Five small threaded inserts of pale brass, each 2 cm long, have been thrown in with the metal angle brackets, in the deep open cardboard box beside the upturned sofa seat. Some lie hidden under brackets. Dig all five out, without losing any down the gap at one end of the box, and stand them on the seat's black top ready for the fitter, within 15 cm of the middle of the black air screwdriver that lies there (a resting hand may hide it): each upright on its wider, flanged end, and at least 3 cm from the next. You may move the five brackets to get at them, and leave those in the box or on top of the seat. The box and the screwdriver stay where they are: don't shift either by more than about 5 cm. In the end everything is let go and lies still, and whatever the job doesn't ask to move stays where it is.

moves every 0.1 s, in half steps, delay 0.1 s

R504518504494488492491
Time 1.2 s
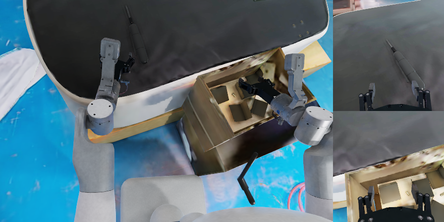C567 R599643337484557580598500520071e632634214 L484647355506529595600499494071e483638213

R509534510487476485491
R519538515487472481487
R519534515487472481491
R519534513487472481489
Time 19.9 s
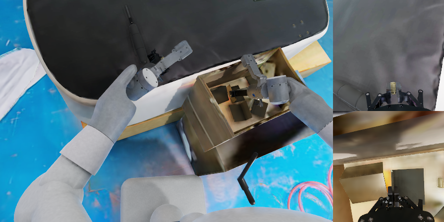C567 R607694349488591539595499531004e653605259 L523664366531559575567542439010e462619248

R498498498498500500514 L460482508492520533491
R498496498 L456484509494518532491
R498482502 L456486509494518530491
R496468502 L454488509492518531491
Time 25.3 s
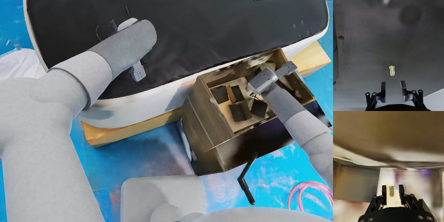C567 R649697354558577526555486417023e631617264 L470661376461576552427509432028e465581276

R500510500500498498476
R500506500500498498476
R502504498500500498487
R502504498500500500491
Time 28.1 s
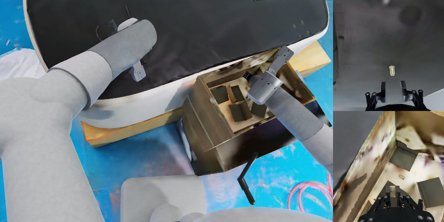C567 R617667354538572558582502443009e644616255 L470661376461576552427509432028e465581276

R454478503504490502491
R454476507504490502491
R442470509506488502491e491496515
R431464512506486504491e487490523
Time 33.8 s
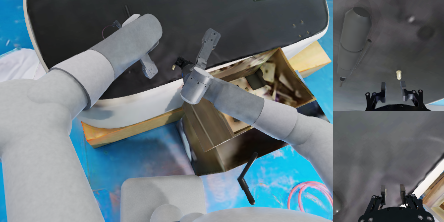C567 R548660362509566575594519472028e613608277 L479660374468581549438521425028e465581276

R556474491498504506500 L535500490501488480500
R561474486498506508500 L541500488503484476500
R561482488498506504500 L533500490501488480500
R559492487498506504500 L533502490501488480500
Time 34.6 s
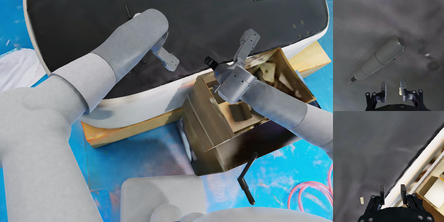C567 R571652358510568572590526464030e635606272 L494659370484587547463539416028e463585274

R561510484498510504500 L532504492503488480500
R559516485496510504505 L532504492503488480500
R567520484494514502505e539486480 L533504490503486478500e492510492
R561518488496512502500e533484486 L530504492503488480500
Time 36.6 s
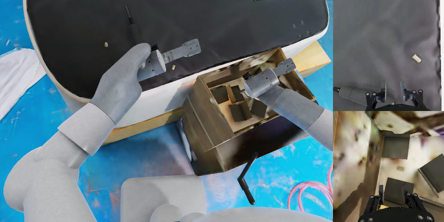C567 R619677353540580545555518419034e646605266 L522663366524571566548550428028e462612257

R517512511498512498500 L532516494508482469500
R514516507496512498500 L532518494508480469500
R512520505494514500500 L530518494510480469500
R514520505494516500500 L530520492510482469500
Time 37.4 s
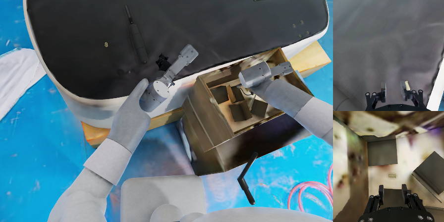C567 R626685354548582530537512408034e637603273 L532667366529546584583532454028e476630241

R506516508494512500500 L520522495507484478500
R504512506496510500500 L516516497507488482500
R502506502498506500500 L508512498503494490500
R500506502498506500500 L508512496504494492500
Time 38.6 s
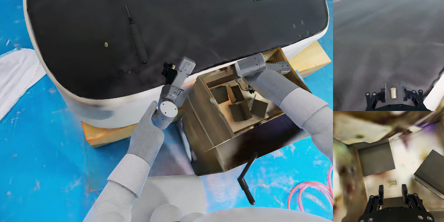C567 R629690357552584518523506403034e624604278 L538672366522529593595515473028e489635235

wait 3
R506516502 L498516502
R512532503500502500500 L496532506
R514540499 L498532508
R510538497498504500500 L500524506
R508528498 L502518504
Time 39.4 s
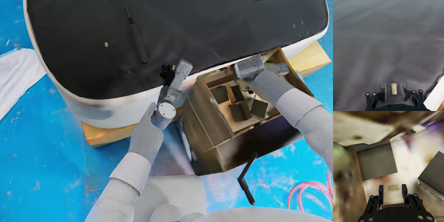C567 R631695358552584518522507403034e620605278 L537677367521529593596514474028e490634237

R506520498 L502514504e491492517
R504514496500500500466 L504506502500502500472e487492515
R502510496500500500466 L500508500500502502472
R500508496500500500478 L500506500500500500483
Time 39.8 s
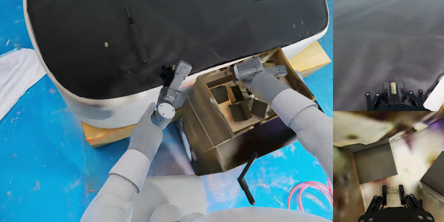C567 R632698359552584517521507402021e617606278 L538679367522528593595514474014e489634239

R502506496500500500481 L500504500498500500491
R494486494500500500481 L500484494498500500491
R485468491500500500481 L501464490498500500491
R486458493 L503452490
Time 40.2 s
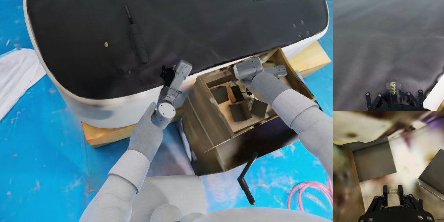C567 R631697358551584517521507402019e619606278 L538677366521529593595514474010e489634238

R488454497e530494496 L503450490
R494470498e516498497 L502470494e480498497
R498494498 L498488498e486496503
R504504496 L500494500
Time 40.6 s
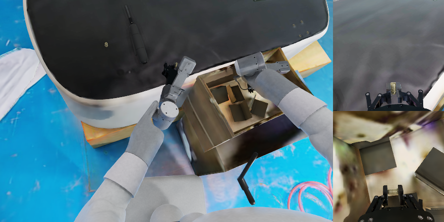C567 R628689357551584518521508403019e624605278 L538671365521529593596514474010e486634236

R504504496 L502494502
R502504496
R502504496
hold
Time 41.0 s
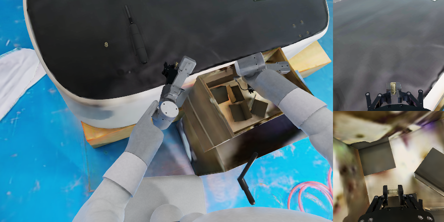C567 R628690357552584517521507403019e625605277 L538670365521529593596514474010e484634236

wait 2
R492486496500484498490 L486494499495510512491
R484472495502470496490 L474490498489518525491
R482466493502464496490 L462480502490520529491
R483468491502464496490 L468480500488520529491
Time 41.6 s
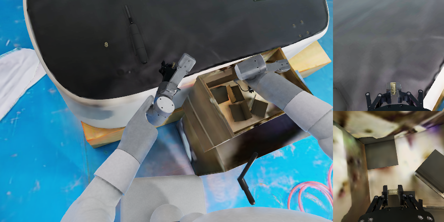C567 R625686356550583525534508406019e631604275 L535670364525537589591523465010e478632238

R482466493502464496490 L466480500488520529491
R480466493502462496490e551466489 L466478500490520529491
R478466495502462498490e550462493 L462480500492520531491
R480458499504464498490 L464482500492520531491
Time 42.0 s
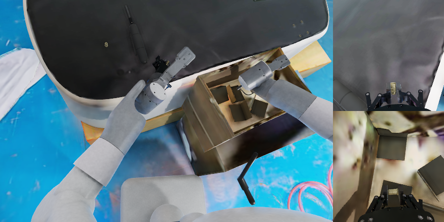C567 R620680355543582539558508419019e641600272 L528667363529551581578536449010e468626243

R476460499504464498490 L464482502490518531491
R472462500504464496490 L464482502490518531491
R472464500504464496490 L464482502492520529491
R468464502504464498490 L460484500492520531491
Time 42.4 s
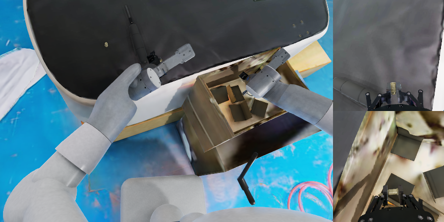C567 R615673354532580550578508438019e649595269 L521665363527564572561547436010e459617249

R468464502502464498490e526466495 L458484502492520531491
R466464502502464498490e524464495 L460484502494520530491
R466462504504464496490 L458488504494518530491
R464464504504464496490 L458492502492518531491
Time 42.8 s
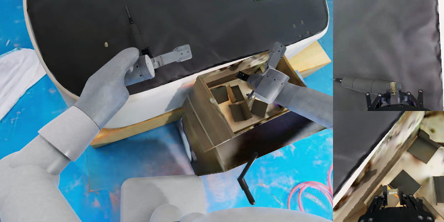C567 R607667354519579558592507461019e654589268 L513663362522573564539554425010e454606255

R460470504502464498490 L458490502492520531491
R458470506502464496490 L458492502492520533491
R456472507502464496490 L458492504494518532491
R452474507502464496490 L460494504494518530491
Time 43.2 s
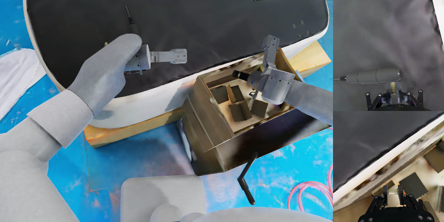C567 R598662354504578562599505487019e656585267 L505662362513581557515555418010e451597261

R452476509502464496490 L460496504492520531491
R449478511502464496490 L460498504492520531491
R445482513502466494490 L464498506494518530491
R443486513502466494490 L464500504494518532491
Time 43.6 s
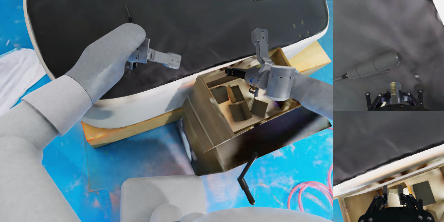C567 R588658355490578562599502513019e656583269 L496661363502586551491551414010e452589265

R437490516502464494490e477504519 L468500504494520532491
R437494518502464492490e473506522 L468502504494520530491
R431502514502464494490 L468504506494520530491
R429506516502464494490 L468506506494518532491
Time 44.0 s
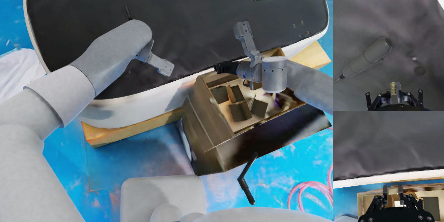C567 R575657358478578558592497539019e651583273 L489662363489587548468542415010e454584268

R429508520502466492490 L472506506496518530491
R429512520502468492490 L474506504496518528491
R451508513502480494490 L482504501497512518491
R455510515502480494490 L486504503499512518491
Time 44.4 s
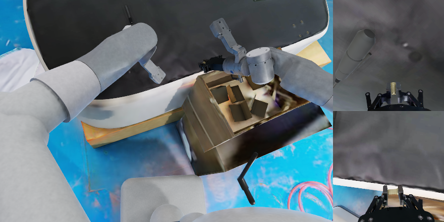C567 R561659361468579552580493559019e642582279 L483663364477585547450531419010e457582271

R443518517502474492490 L480506505497514524491
R449514517502478494490 L484508501497512520491
R447518517500480494490e447510521 L486506503499512518491
R443524521502476494490e435512522 L484508503499514522491
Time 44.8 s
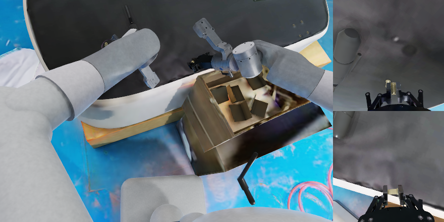C567 R551663364464580547569489571019e633582284 L479664365469582549439522424010e458581272

R439528514500478494490 L486506503499512520491
R447536513500480494490 L484514505497512518491
R445538519502480494490 L484520507499512518491
R465528514502488496490 L492516504501506512491
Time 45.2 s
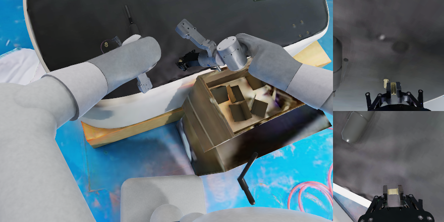C567 R540669367460582541557487581019e621584287 L475666366462577551430512430010e460581273

R480530507 L498528502
R493540510 L498538508500502502491
R494536506 L498534504
R496520500 L500520500
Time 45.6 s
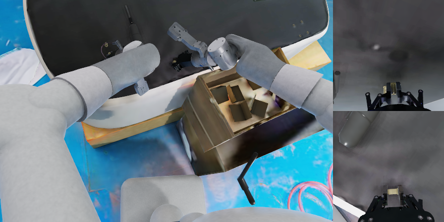C567 R536676369459582540554486583019e612587288 L474671368461575553428510432010e463584274

R498506500500498498514 L502508502500500500519
R500502500500498498510 L504504500498500500519
R500498500500500500508 L504500500498500500516
R502496502 L504498498
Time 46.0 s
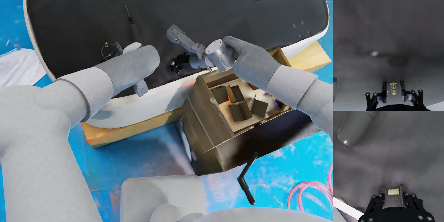C567 R536678369459582540553486584028e611588288 L474673368460576552427509432026e464584274

R502478498 L504480496
R504460494 L506464492
R504448494 L504454492
R506448494 L507452490
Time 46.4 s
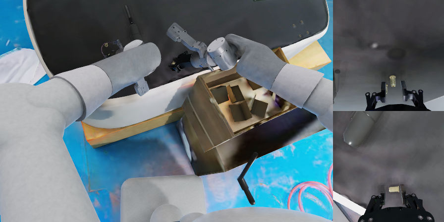C567 R536673368459582539553486584028e614586288 L474668366460576552427508432029e462582274

R504466498e522496499 L506470494
R502486502e510504497 L504490500
L502500498
R500504496
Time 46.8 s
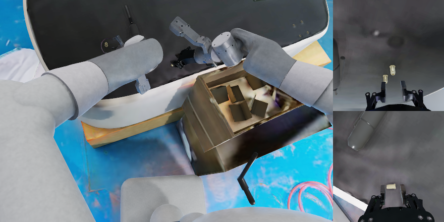C567 R537667368459582540553485583028e618584288 L475663366460576552427509432029e460579274

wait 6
R526486493498510500500 L518498499501494490500
R551470485498520500500 L534496496501488480500
R555466487498520500500 L536496496499490480500
R555468487496520500496 L538496498501490478500
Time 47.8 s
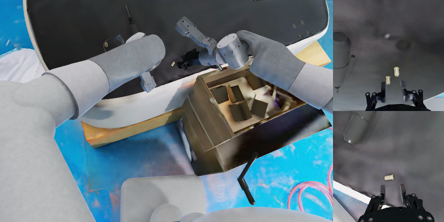C567 R543665365463583542560487579028e624583287 L479663365464579550432515428029e460580273

R559468485496522500500 L540496498501488476500
R555472487498520500500 L536496498501490480500
R559478485496520500500 L534496498501488480500
R565482480496524498500 L538498498501488478500
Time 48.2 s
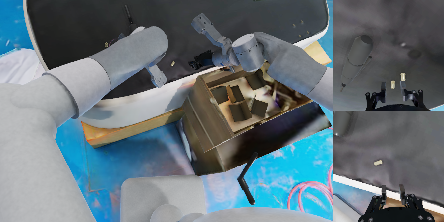C567 R554659362470584545571489569025e634583283 L486662364473584547442525422029e460581273

R561484484496522498500e541514474 L536498500501490480500
R559490483496520500500e540516472 L536500500501490480500
R567494482496522500500 L538500500501488476500e500502500
R561498482496520500500 L534500500501490480500e500500500
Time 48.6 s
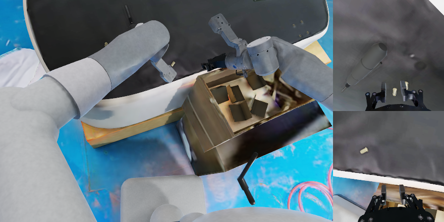C567 R566656358477586546582490557025e643585278 L493662364482587545454533418029e460582273

R561500484498520500495 L528496502503490482500
R567504484498524500495 L534498502503488476500
R563506486496522498500 L530500500501488480500
R561510486496520498500 L526502500503488480500
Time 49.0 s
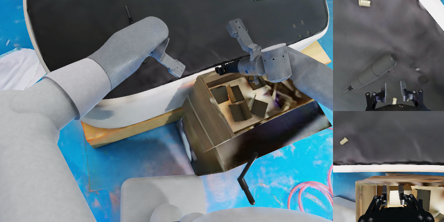C567 R579657354485587547589492544021e650586273 L500661364492589545467540415029e459584272

R565514484498522500500 L532502500503488476500
R561516486498522498500 L526504498501490480500
R561520486498522498500 L526502500503488480500
R561522486498524498500 L530504500503486476500
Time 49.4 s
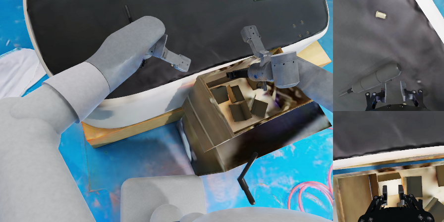C567 R591659351493588547595492530021e655586268 L506661364502589546481546413029e459587271

R555522487498520498500 L524506501501490480500
R551524487498520498500 L524504501503488480500
R559528487498526498500e513518477 L526504502503484476500
R549524489498520498500e509518481 L522506499501490480500
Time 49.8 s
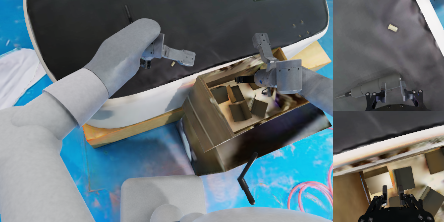C567 R603664349502589546599491514021e658587264 L511661364512587548497549413029e458591269

R547530487496522498500 L522508501503490480500
R557534489498528496500 L526508502504484474500
R542524492498518496500 L518508499501490482500
R532520492498514498500 L518508501503490480500
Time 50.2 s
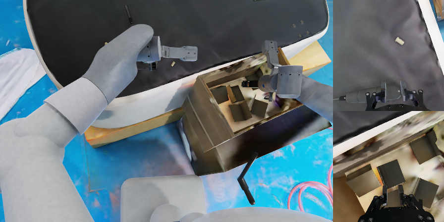C567 R613670346510589544599489498021e659590261 L516663364521583551513550414029e458597266

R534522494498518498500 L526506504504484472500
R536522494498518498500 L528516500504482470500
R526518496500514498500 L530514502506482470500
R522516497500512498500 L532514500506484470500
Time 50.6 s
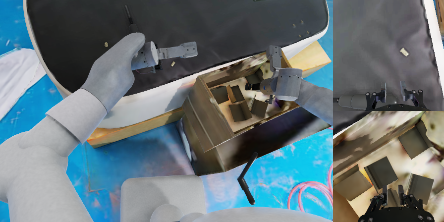C567 R619674345516590541598488487021e659591261 L521664366530576557532548419029e458603262

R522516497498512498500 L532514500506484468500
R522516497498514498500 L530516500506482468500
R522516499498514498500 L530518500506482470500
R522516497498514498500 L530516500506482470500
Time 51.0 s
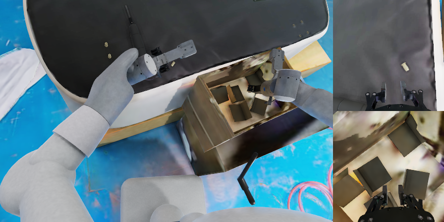C567 R624677344521590538597486479021e659592260 L526665366539565565553543426029e461612256

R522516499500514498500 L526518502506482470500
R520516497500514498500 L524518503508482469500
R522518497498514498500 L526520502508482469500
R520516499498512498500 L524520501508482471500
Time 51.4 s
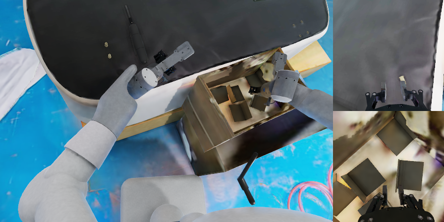C567 R628681343526590535594485469021e658594261 L532667368543551575570534437029e466621250

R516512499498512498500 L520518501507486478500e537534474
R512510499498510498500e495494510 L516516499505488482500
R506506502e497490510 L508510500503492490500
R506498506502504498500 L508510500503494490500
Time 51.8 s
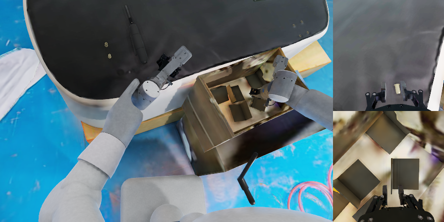C567 R631684342529590531591483463021e657594262 L535670368543541581580525445029e472626245

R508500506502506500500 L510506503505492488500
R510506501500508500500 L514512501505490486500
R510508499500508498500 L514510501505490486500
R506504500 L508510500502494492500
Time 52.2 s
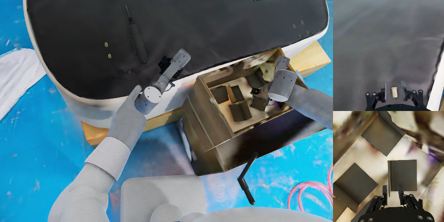C567 R633684342531590530589483459021e656594262 L537670369541533585585520451029e476629244

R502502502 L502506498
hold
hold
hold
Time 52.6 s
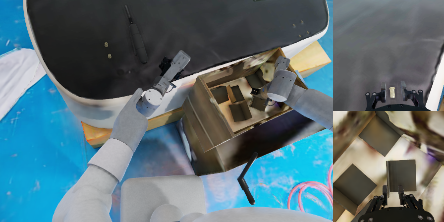C567 R633685342532590530589482458021e656595263 L538671369541532586586518452029e478629243

hold
R498516506500500504500 L498516504
R497534512502500508500 L496530508
R500540508 L498532508
R504538502 L500526508
R502528502 L502520506
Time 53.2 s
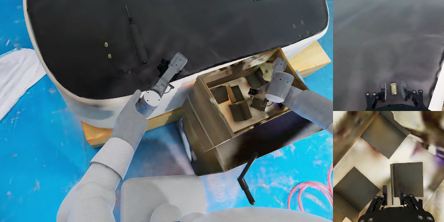C567 R633691344529590531589486458021e654596263 L537676370540532586587518453029e480629245

R502520502 L502516504
R502510500500500500479 L504508502500500500472
R502506498500500500479 L502510498500500500472
R500502500500500498489 L504510496498502502483
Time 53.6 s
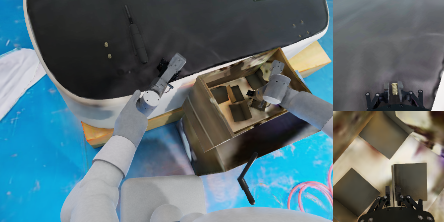C567 R633694345529591531589486458007e653598264 L537678371540531586587518453014e481629246

L502508496498502502491
R500482502 L504494494498502502491
R500460502 L503480490498500502491
R487454523504500506497 L504470492
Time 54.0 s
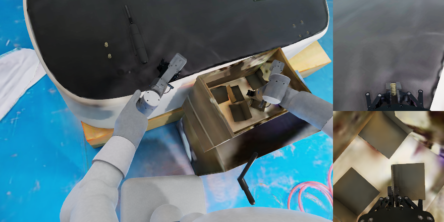C567 R633693344530591530589485458003e653597264 L537677370540532586586518453011e481629246

R478462539509500512498 L502468494
R482476531506500508498 L500478496
R481484521504500506498 L500486498
R475488517502500508498 L500488498
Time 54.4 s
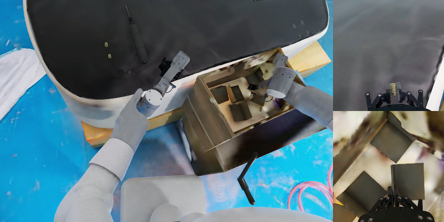C567 R630687349525591534590491457003e654596264 L538673369540532586586518453011e478629244

R475488519502500508498 L498488500
R479490517504500506498 L498490500
R483492513 L498492500
R485492511502500504498 L498492500
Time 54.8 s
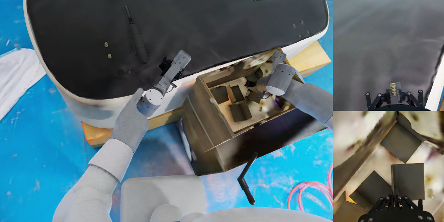C567 R626686351521591535590496457003e653596265 L538671369540532586586518453011e478629243

R485492513 L498492500
R487492513502500504498 L498494500
R485492513 L498494500
R490492509 L496496500
